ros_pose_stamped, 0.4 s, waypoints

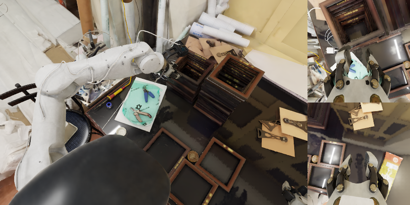R 451 -436 190, 70 9 -71, 13 -99 0, 38. L 630 156 200, 60 -27 -75, -40 -92 1, 39. Camera 148 -67 836, 39 29 -87, 59 -80 0
right_pose: {position: {x: 0.4505, y: -0.4365, z: 0.1902}, orientation: {x: -0.923, y: -0.058, z: -0.380, w: 0.026}}
right_gripper: {position: 0.0384}
left_pose: {position: {x: 0.6297, y: 0.1556, z: 0.1997}, orientation: {x: 0.915, y: -0.192, z: 0.346, w: 0.075}}
left_gripper: {position: 0.0395}

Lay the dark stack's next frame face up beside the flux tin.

right_pose: {position: {x: 0.4505, y: -0.4363, z: 0.1900}, orientation: {x: -0.923, y: -0.057, z: -0.381, w: 0.026}}
right_gripper: {position: 0.0401}
left_pose: {position: {x: 0.7162, y: 0.2075, z: 0.2129}, orientation: {x: 0.934, y: -0.008, z: 0.358, w: 0.004}}
left_gripper: {position: 0.0396}
